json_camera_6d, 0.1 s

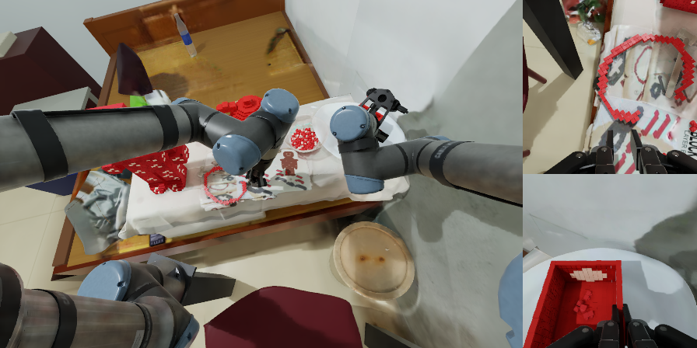R 358 -150 677, 57 -14 81, 68 63 -38, 7. L -36 18 663, -24 50 83, -31 -85 42, 22. Camera 654, -14 -46 -88
{"right": {"position": [0.358, -0.150, 0.677], "rotation": [0.452, -0.766, -0.456, 0.683, 0.626, -0.376], "gripper": 0.007}, "left": {"position": [-0.036, 0.018, 0.663], "rotation": [-0.921, 0.153, -0.359, -0.306, -0.854, 0.421], "gripper": 0.022}}

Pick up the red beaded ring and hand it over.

{"right": {"position": [0.366, -0.149, 0.696], "rotation": [0.479, -0.738, -0.475, 0.637, 0.665, -0.390], "gripper": 0.000}, "left": {"position": [-0.050, 0.030, 0.667], "rotation": [-0.800, 0.290, -0.526, -0.531, -0.751, 0.394], "gripper": 0.021}}
